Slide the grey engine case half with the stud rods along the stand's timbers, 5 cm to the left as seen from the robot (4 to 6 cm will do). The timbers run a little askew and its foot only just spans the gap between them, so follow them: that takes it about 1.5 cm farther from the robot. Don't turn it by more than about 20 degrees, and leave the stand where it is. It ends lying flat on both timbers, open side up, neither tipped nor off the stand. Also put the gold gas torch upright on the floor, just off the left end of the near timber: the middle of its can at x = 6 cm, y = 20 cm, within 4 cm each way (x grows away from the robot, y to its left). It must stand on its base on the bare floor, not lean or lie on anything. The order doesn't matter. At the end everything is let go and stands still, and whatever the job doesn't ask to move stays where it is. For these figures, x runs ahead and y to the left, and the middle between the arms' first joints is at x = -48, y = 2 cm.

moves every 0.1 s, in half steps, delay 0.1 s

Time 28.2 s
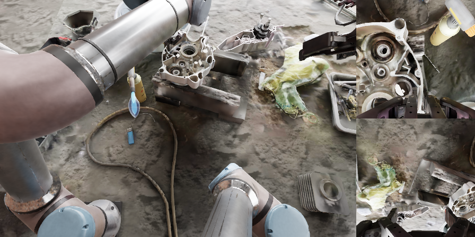C565 R589577330498587549400499497088 L496631394500600500410500544011

L490498501
L492498501
L494498500
L494498500
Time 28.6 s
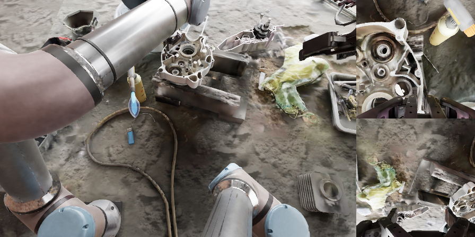C565 R589577330498587549400499497088 L495631394500600500410500544011

L496498501
L496498501
L496498501
L496498501
L496498501500498500529
L496498501500498500529
L496498501500498500529
L498498501500500500529
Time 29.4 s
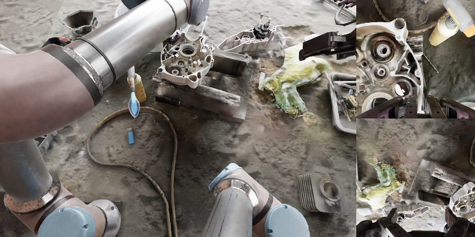C565 R589577330498587549400499497088 L494631394500600500410500543019

L499500498500500500521
L499500498500500500506
hold
hold
